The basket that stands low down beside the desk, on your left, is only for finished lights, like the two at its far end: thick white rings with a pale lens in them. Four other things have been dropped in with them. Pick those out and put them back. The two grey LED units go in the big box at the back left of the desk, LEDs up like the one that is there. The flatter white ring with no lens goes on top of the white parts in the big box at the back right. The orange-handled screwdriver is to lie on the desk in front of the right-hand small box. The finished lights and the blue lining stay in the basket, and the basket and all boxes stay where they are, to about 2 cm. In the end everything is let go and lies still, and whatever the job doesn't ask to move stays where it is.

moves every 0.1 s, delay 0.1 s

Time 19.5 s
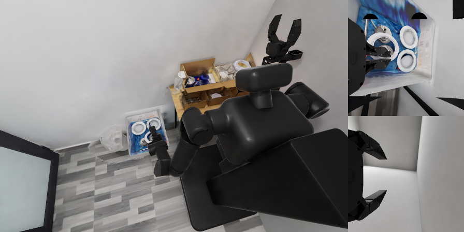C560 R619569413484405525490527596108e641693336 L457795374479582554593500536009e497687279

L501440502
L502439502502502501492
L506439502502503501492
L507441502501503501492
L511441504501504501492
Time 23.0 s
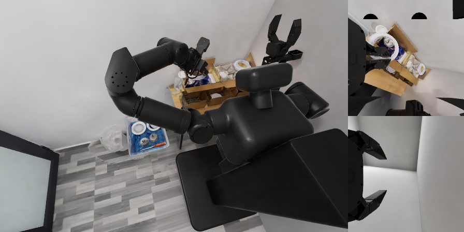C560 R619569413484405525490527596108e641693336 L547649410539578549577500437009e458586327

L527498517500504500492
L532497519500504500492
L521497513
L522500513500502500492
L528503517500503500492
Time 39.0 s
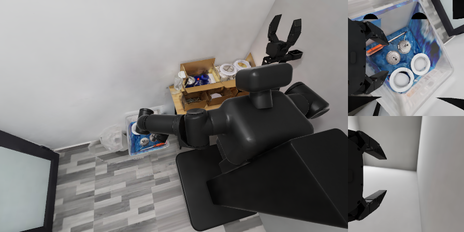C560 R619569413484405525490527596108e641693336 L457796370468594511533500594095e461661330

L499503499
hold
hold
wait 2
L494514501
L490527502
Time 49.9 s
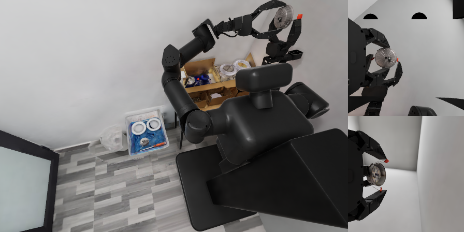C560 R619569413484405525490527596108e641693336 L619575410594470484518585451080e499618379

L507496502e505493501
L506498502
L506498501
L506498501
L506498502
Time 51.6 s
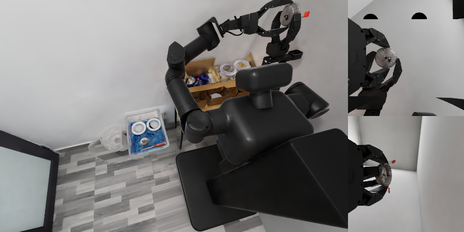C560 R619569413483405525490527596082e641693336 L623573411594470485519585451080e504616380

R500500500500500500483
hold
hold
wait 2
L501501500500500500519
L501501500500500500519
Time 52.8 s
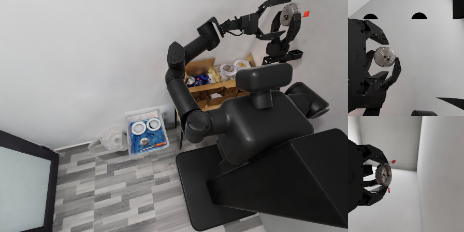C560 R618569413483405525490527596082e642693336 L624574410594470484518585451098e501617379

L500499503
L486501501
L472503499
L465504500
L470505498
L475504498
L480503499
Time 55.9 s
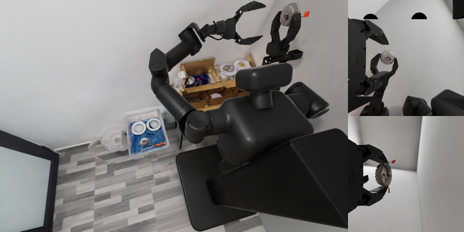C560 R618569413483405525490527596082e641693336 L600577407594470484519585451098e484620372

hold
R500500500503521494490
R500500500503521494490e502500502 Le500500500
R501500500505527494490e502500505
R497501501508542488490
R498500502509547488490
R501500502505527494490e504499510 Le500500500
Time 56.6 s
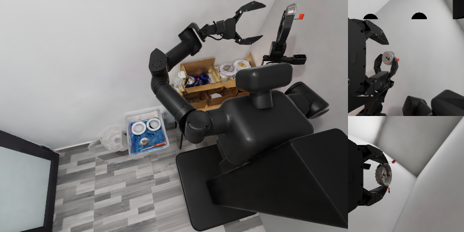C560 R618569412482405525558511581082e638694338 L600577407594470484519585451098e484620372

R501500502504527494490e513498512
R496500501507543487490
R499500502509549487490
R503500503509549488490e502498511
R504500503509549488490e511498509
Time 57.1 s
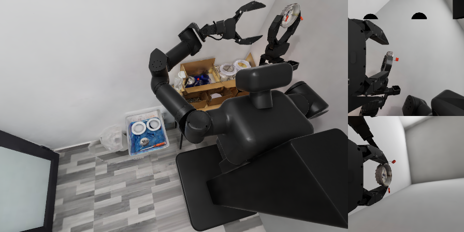C560 R618569413484405526597489520082e637693342 L600577407594470484519585451098e484620372

R501500501509549486490
R502500501505528492490e509499502 Le500500500
R504499501505528493490e512499500
R499500500507543488490
R503500500509549488490
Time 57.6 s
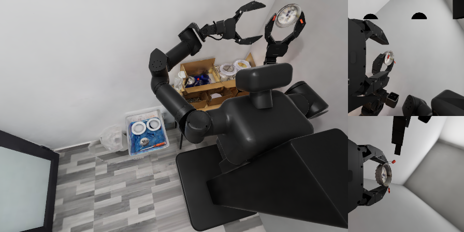C560 R617569413482405525580471448082e640693343 L600577407594470484519585451098e484620372

R505499500505528494490e512500496 Le500500500
R505499500505528494490e519500495
R496500499507543487490
R500500499509549487490
R504499498505527494490e501500495
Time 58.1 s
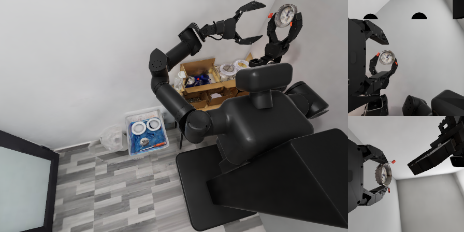C560 R617569413482405525516472405082e640693340 L600577407594470484519585451098e484620372

R504499499501506499490e510500498
hold
hold
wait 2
L512498502
L523497505
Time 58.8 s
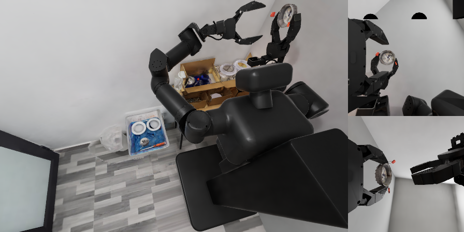C560 R618569413483405525510473404082e640693340 L601576408594469485520585450098e486619373

L532496503
L530494504
L520496502
L515496502
L516496502
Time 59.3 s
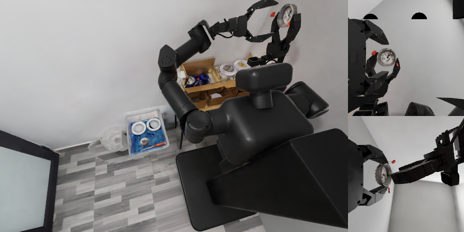C560 R618569413483405525510473404082e641693340 L613575410594470485519584450098e495618377

L517496500
L510497500
L508497500
L508497500
L509498499
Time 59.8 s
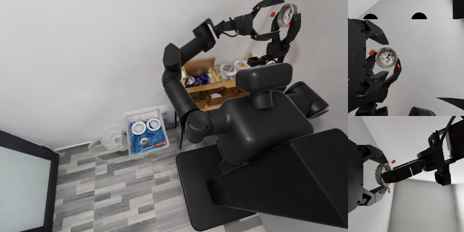C560 R618569413483405525510473404082e641693340 L619574411594470485519585450098e500617379

L507498500
L506498500
L506497500
L506497499
L505498498
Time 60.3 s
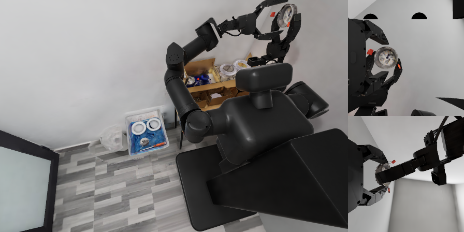C560 R618569413483405525510473404082e641693340 L622574411594470485519584450098e502617380

L503499499501500500462
L502499499501500500462
L501498498501500500468e499494499
L501499497501500500479e499494499
L500499498501500501479
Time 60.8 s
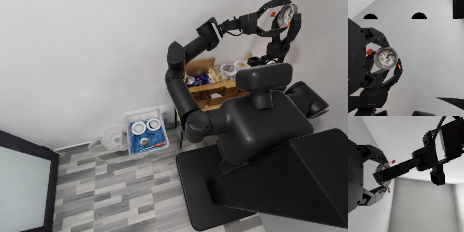C560 R619569413483405525510473404082e641693340 L623574412594469485520585451082e503616380

L500499498501500501479
L500499498
L500499498
L500499498
L500499498
L500499498
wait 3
R499501501499500500526
R500501501499500500526
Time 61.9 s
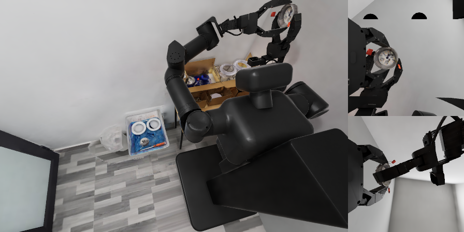C560 R618569413483405525510473404084e640693340 L623574412594471485519585451082e503615379

R500500500500500501522
R502499498501500501510
R503498498
R503498498
R503498498
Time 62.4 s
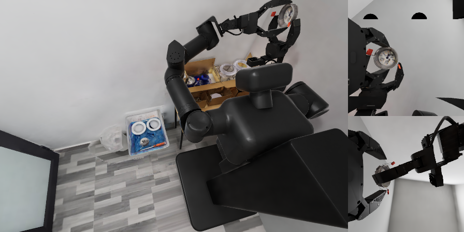C560 R618569413483405526510472404107e640693339 L623573411594470485519585451082e502615379

R503498498
R503498498
R503498498
R503498497
R502499498
R501499498
R501499498
R501499499
R501499499
R501499499
R501499499
R501499499
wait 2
L485502498
L471504495
L473504499
L475507497499500501490
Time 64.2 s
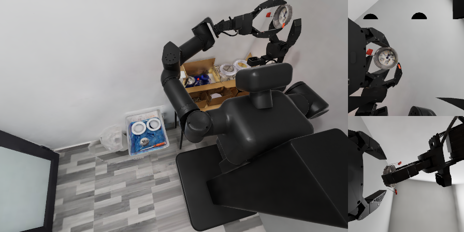C560 R618569413483405525510473404107e640693340 L615574410594470485519585451082e495616377

L469509496498499501490
L463508499497498501490
L477506499
L479512503493497506490
L474518505488495510490
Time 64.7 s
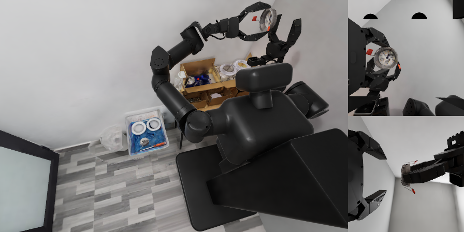C560 R618569413483405525510473404107e640693340 L601578409596473488517582446082e483616371

L480511504493496507490
L488511503493496507490
L486516507488494510490
L480518509486493512490
L482518507486494512490
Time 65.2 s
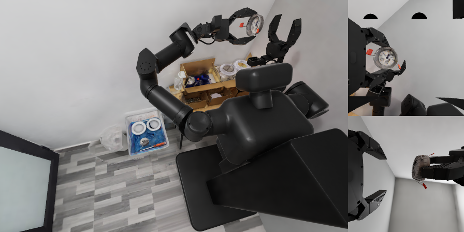C560 R618569413483405525510473404107e640693340 L592586413599488502510571430082e470613361

L481517508487493512490
L481517508487493512490
L481517508486494511490
L481517508486494511490
L480517509487493512490
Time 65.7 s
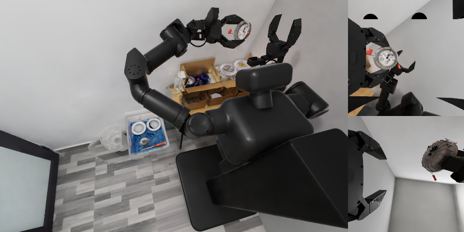C560 R618569413483405525510473404107e640693340 L582596417599511513505552414082e463606351

L480516509487493512490
L480515509487493512490
L480516510487493511490
L479515511487492511490
L479516512486492511490
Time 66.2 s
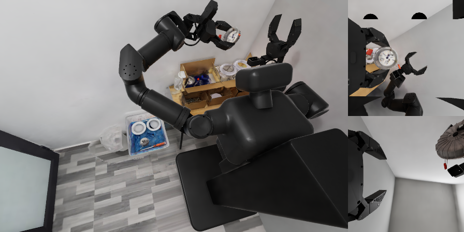C560 R618569413483405525510473404107e640693340 L573605421592536518507529405082e461599346

L480516511487492511490
L481518511487491511490
L482520511488490511490
L483521511488489510490
L485523512489487510490
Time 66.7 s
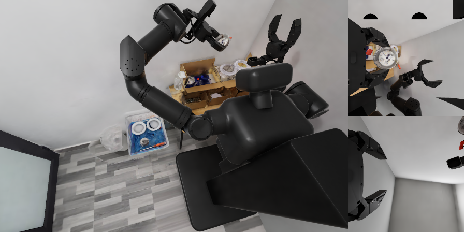C560 R618569413483405525510473404107e640693340 L564616425579557520519507402082e465592346

L485524512490487510490
L487526511490486509490
L487528512491485508490
L489529511492485508490
L490529511492484508490
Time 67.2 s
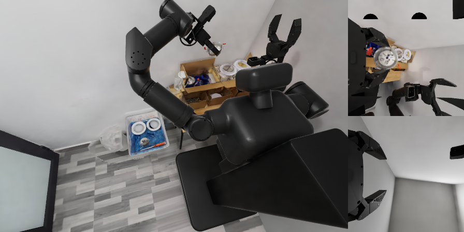C560 R618569413483405525510473404107e640693340 L559631431563573527544495410082e469587349

L492530510493483508490
L492531511494483508490
L492532510494484508490
L492533510494483508490
L492534510494483508490
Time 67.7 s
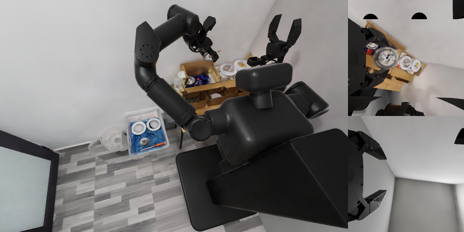C560 R618569413483405525510473404107e640693340 L556647435543584534570493429082e476585354

L491534510494483508490
L491534511494483508490
L491534511494483508490
L492535511495485507490
L493536512495487506490
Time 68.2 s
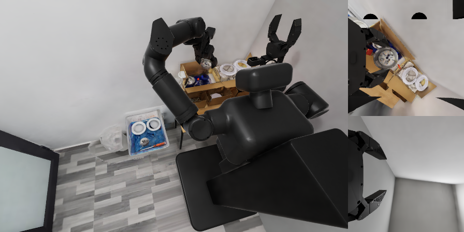C560 R618569413483405525510473404107e640693340 L554664440521592534588497453082e484585361

L495530510496489505490
L497529512498493503490
L499530513499497502490
L499531512499498502490
L500525510
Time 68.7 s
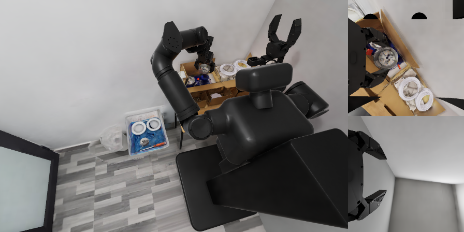C560 R618569413483405525510473404107e640693340 L554679445513594531593500462082e490590368

L499519509
L499515508
L499512507e499514506
L499510506e498514505
L499507504
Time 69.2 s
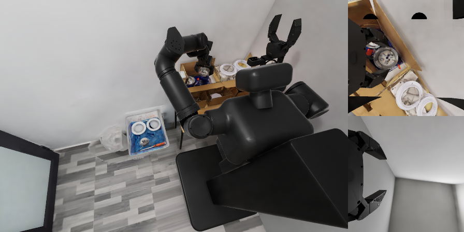C560 R618569413483405525510473404107e640693340 L555687448513594531593500463082e493596371

L498505504
L498505505
L499505505
L499505504
L498505504
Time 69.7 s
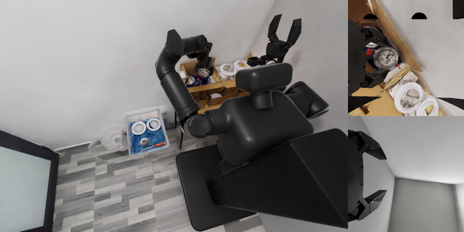C560 R618569413483405525510473404107e640693340 L556689449513594531593499463082e493599373

L497503503e497507501
L497501502e497506501
L498500502
L496499503
L496499503
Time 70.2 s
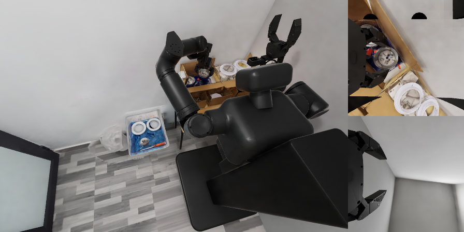C560 R618569413483405525510473404107e640693340 L556690449513594531593499463082e493600373

L497499502
L497499502
L497499502
L497499502
L497499502
L497499502
L497500501
L498500501
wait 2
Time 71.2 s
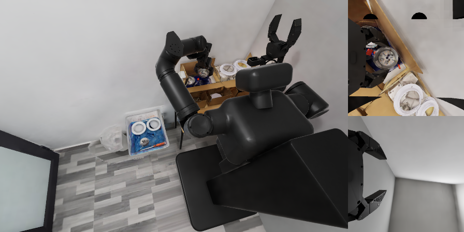C560 R618569413483405525510473404107e640693340 L555690450513594531593500463082e493601373

hold
L500510504
L501521507
L502518503
L500516500
L499515501
L499517498e496515502
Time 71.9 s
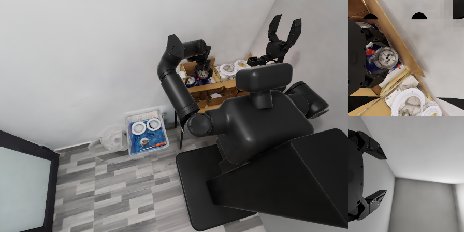C560 R618569413483405525510473404107e640693340 L555698452512594532593500463082e493605375

L495510498e493512500
L493504498
L492501499
L495501497
L495501498
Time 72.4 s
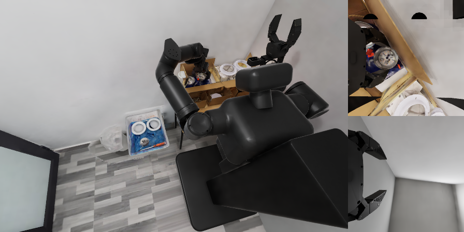C560 R618569413483405525510473404107e640693340 L552701452512594532593500463082e491608374

L494501498
L493501498
L494501498
L497500499500499500514
L499500499500499500509
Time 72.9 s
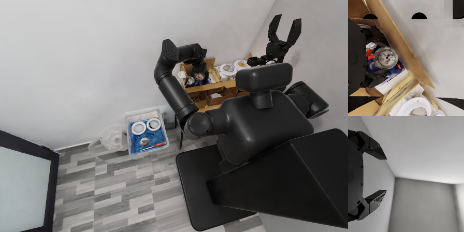C560 R618569413483405525510473404107e640693340 L550701451512594532593500464082e489608374

L500500500500500500507
hold
hold
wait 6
L498484494
L496468489
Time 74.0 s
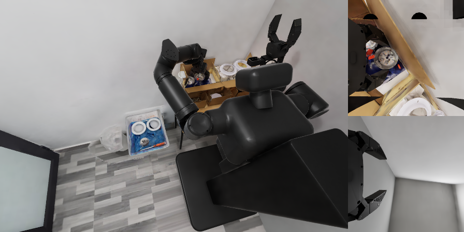C560 R618569413483405525510473404107e640693340 L549700450512594531593500464090e488606372

L494452485
L494447482
L493445479
L492446476
L484455470502497499500
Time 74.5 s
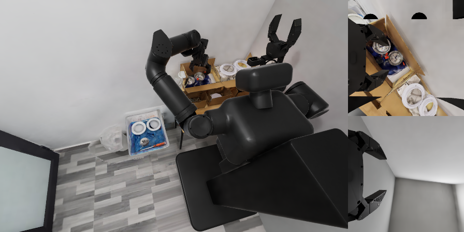C560 R618569413483405525510473404107e640693340 L545674440512594531593500464090e479595362

L478463466504494499500
L475480467504493500500
L477493470504493500500
L477500470504492499500
L486500480502495499500
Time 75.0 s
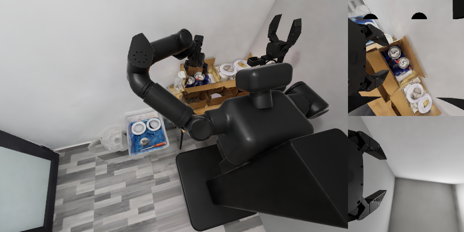C560 R618569413483405525510473404107e640693340 L532664425508591540597501477090e464592346

L486503481502495499500
L478505478503492499500
L475508473503490499500
L485505482502494500500
L486509483501494500500
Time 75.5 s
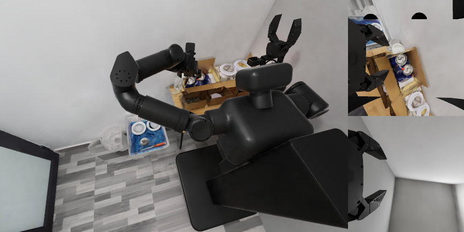C560 R618569413483405525510473404107e640693340 L523667415504590544599501489090e454599331

L478512481501489500500
L475516476500488499500
L486510484500493499500
L486512486500492500500
L479516484500489501500
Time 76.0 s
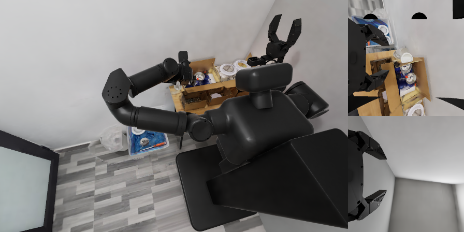C560 R618569413483405525510473404107e640693340 L512672408496588546600501507090e448608320

L478522478499488500500
L478523479498487499500
L479524480497487499500
L479523482498488500500
L480524481497488500500
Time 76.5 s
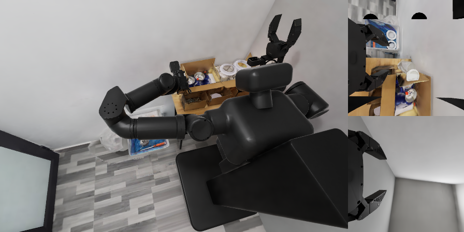C560 R618569413483405525510473404107e640693340 L500682399485589543595502530090e446618310

L480525481497487499500
L481524483497488499500
L481525482496488499500
L479526482497486500500
L482525483497487500500
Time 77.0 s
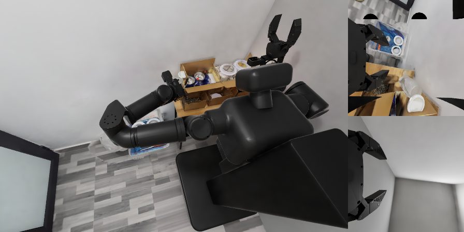C560 R618569413483405525510473404107e640693340 L488693392475590535586503552090e446625302

L484526483496488499500
L481527483496487499500
L481526484496487500500
L482526484496487500500
L482529484496486500500
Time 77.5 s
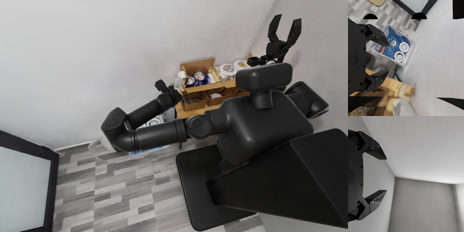C560 R618569413483405525510473404107e640693340 L479705385469592524572506569090e446628300

L484526485497488500500
L485527485496488500493
L484529485496486500493
L486526486496488500495
L488527485496488500493
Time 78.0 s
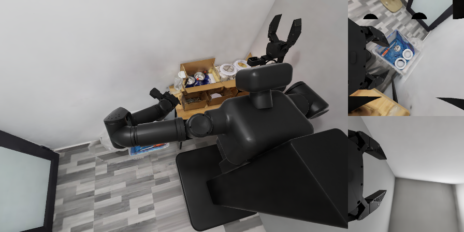C560 R618569413483405525510473404107e640693340 L471718379465593512554510584084e446628305

L486530486497486500495
L489527486496489500500
L489528486496488500492
L488531488497486499493
L490526489497488500495
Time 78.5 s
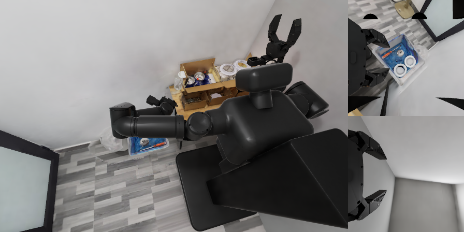C560 R618569413483405525510473404107e640693340 L464733374464593499533513593076e447628316

L491526490496488500491e505503528
L492532490496486500492e507508530
L492526491497489501494
L495527490497489500489
L494532491497486500490
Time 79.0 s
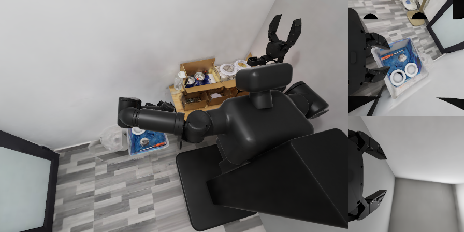C560 R618569413483405525510473404107e640693340 L461746369466593486512519598065e450633327

L495527493497488500493
L495527492497488500489
L494532491497486500491e509528504
L495528492497488500493e508528499
L496529490497488500489
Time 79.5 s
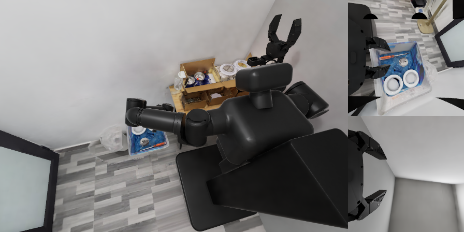C560 R618569413483405525510473404107e640693340 L457761366470592475490523597051e454644333

L498533490497488499490
L496535489497488500493
L497535489498491500494e513531497
L501534489498494500500e513531493
L503532485498495500500
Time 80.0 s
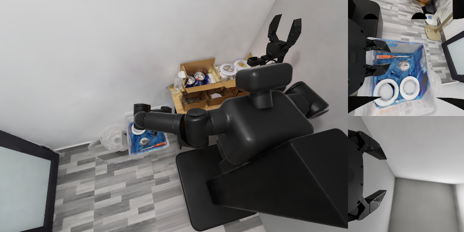C560 R618569413483405525510473404107e640693340 L456778362475591467474526593040e460656334

L503525489499496500500
L501519491
L502516494e507516491
L502513494e507516488
L504512491
